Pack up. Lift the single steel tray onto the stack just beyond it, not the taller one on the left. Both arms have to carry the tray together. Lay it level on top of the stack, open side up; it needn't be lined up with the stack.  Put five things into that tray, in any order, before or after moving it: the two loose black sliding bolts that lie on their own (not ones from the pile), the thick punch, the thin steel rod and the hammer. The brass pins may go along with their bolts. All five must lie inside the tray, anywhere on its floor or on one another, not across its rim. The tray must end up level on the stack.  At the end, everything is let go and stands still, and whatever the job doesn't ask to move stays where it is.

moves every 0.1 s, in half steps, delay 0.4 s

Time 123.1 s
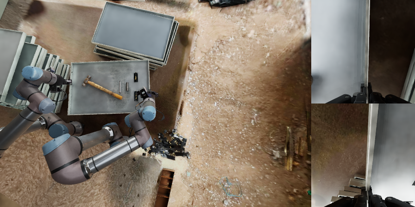C582 R489734313497578562400500496004 L337735325500599512400501495004

R516456566 L513456565
R514466554 L511464553
R511472547 L509470547
R513482544 L511480545
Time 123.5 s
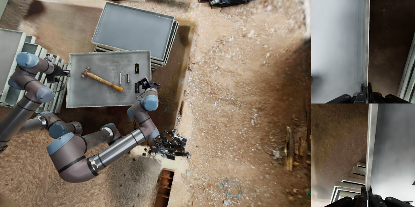C582 R492724326497578562400500496004 L340725337500599512400501495004

R513488544 L511486545
R513494546 L511492545
R514498548 L511496547
R514500548 L509498547
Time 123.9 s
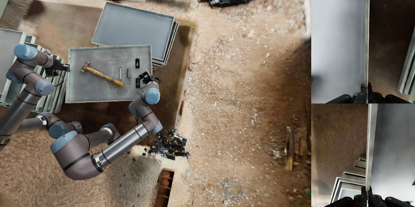C582 R494720333497578562400500496004 L342721344500599512400500495004

R514500548 L510498549500498500496
R514500548 L510498549
R513500546498498501496 L509498547
R513504546 L511500547
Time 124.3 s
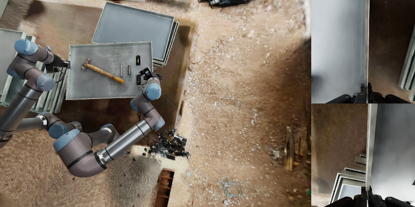C582 R495719338497578562400500496004 L343720349500599511400500495004

R513506546 L511504547
R513510546 L509508547
R513512546 L509510547
R513514546 L509510547
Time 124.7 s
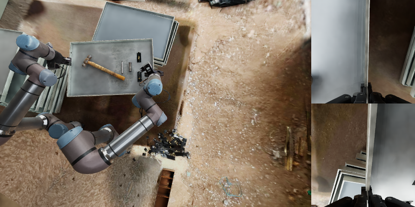C582 R496719344497578562400500496004 L344720354500599511400500495004

R513514546 L509512547
R513514546 L509512547
R513514546 L511512547
R513514546 L511512547
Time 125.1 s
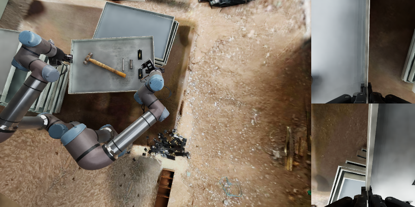C582 R498720349496579562400499495004 L346721360500599511400500495004

R513514546 L511512547
R513514546 L509510547
R513514546 L509510547
R514514548 L509510547
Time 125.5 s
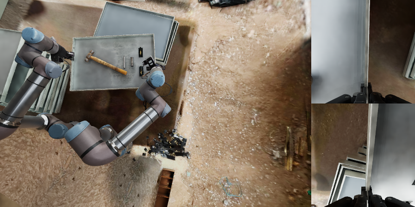C582 R499721355496579562400499495004 L347722365500599511400500494004

R514514548 L511512547
R514514548 L511512547
R513514546 L511512547
R513514546 L509512547
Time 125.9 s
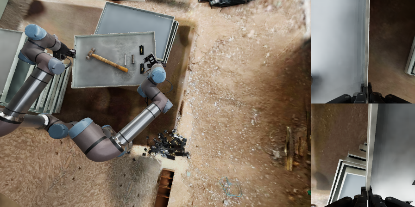C582 R501723361496579562400499495004 L349724371500599511400500494004

R513514546 L509512547
R513514546 L509512547
R513514546 L509512547
R513514546 L509512547
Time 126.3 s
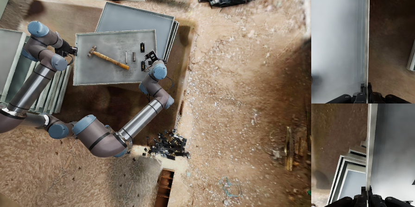C582 R502724366496579562400499495004 L350725376500599511400500494004

R513514546 L509512547
R513514546 L511512547
R513514546 L511512547500498500496
R513514546499498498496 L511512547
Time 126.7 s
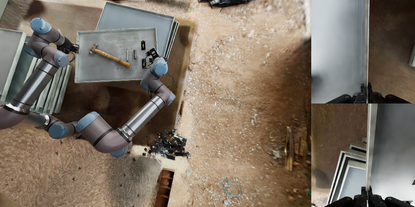C582 R504726372496579562400499495004 L352727381500599511400500494004

R513514546 L509512547
R513514546 L509512546
R511514547 L509512546
R513514546 L509512546
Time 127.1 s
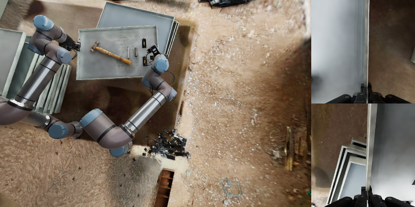C582 R505727377496579562400499495004 L353728387500599511400500494004

R513514546 L509512546
R513514546 L509512547
R513514544 L509512546
R513516544 L509512546
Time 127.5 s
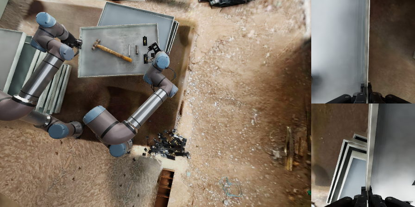C582 R507728383496579562400500494004 L354729392500599511400500494004

R513516544 L509512546
R513516546 L509512546
R513516546 L509512546
R513516546 L509512547
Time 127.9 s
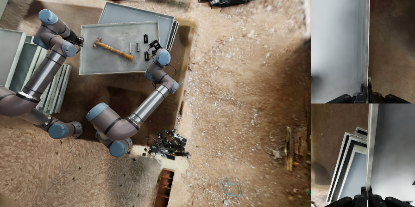C582 R508730389496579562400500494004 L356731398500599511400500494004

R513516546 L509514547
R513516546 L509514547
R513514544 L509514546
R513514544 L509512546
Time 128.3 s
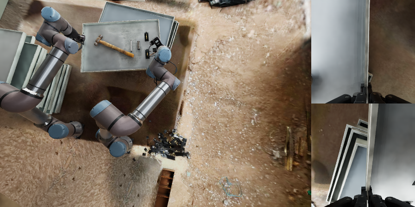C582 R509731394496579562400500494004 L357732403500599511400500494004

R513514544 L509512546
R511516545 L509512546
R511516547 L509512546
R511516547 L509514546
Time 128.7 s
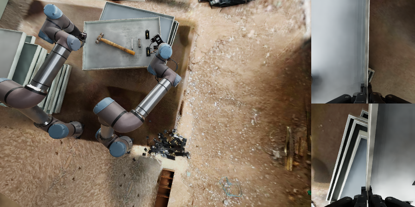C582 R511732400496579562400500494004 L359733409500599511400500494004

R513516546 L509514546
R513516546 L509514546
R513516544 L509512546
R513516544 L509512546500498500496
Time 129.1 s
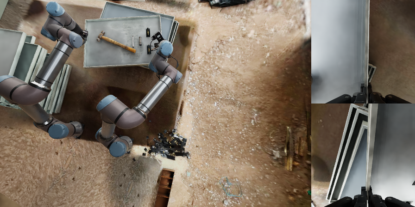C582 R512734405496579562400500494004 L360735414500599511400500494004

R513516544 L509512546
R513516546 L509512546
R513516544 L509512546
R511516545 L509514546
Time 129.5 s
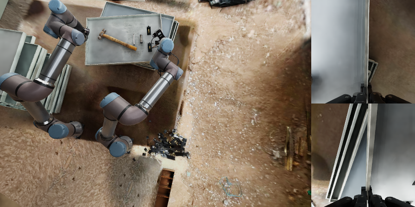C582 R514735411496579562400500494004 L362736419500599511400500494004

R511516545 L509514546
R511518545500498500496 L509516546
R512518542 L508516544
R509516533 L507512534
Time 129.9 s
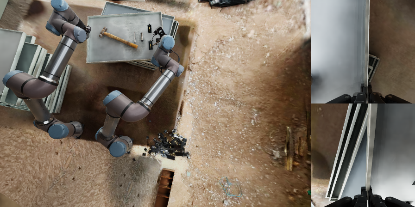C582 R515737417496579562400500494004 L363738425500599511400500493004

R508516531 L506514532
R507516527 L503514528
R506518525 L502514527
R506518525 L502516525
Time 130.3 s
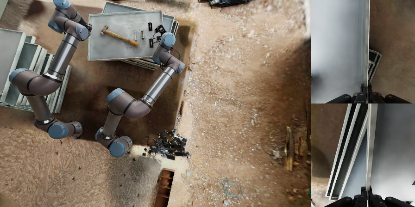C582 R517738422496579562400500494004 L364739430500599511400500493004

R505520522 L501518523
R504520520 L502518520
R504520518 L502518518
R504516513 L501514515
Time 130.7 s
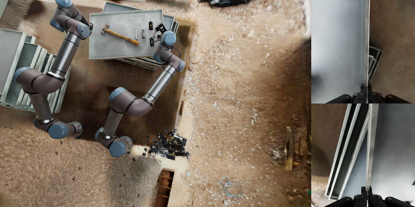C582 R517740425496578562400500493004 L365741433500599511400500493004

R504516511 L500512513
R503516509 L499512511
R503516508 L499512511
R503516508 L499512511
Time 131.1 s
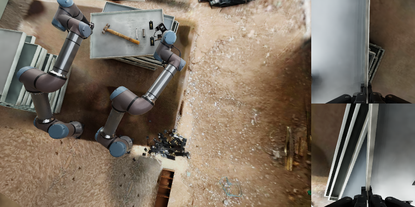C582 R518742428496578562400500493004 L366743435500599511400500493004

R503514508 L499512511
R503514508 L499512509
R502514506 L499512509
R501512504 L498510507
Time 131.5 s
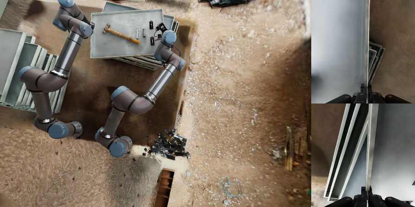C582 R518743429496578562400500493004 L366744436500599511400500493004

R501510502 L497510505
R501510502 L497510505
R501508502 L497510503
R500508500 L497510503
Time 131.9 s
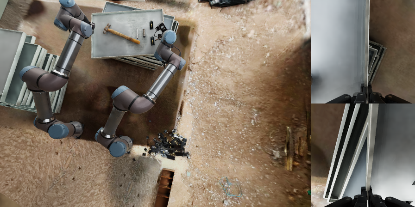C582 R518744430496578562400500493004 L366745437500599511400500493004

R500508500 L496510501
R500508500 L498510501
R500510500 L498510501
R500510500 L498508501
